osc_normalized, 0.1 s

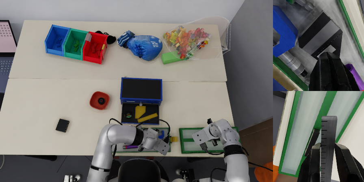R 233 -299 108, 2 0 -100, 91 42 2, 16. L 201 -45 34, 0 0 -100, -88 47 0, 0. Camera 63 20 1018, 37 0 -93, 3 -100 2

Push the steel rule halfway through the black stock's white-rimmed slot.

[0.000, 0.000, 0.000, 0.000, 0.000, 0.000, 1.00, 0.000, 0.011, 0.000, 0.000, 0.000, 0.000, 1.00]
